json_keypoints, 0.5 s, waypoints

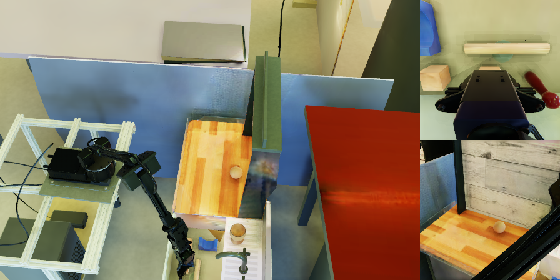R 290 -219 22, 0 0 -100, 1 -100 0, 29. Camera 432 -733 1310, -7 62 -78, 99 12 0
{"arm": {"points": [289.8, -218.5, 142.4, 289.8, -194.3, 22.3, 290.1, -243.5, 22.5]}}

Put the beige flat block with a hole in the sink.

{"arm": {"points": [289.9, -218.6, 134.6, 289.7, -197.9, 14.6, 290.3, -239.0, 14.5]}}
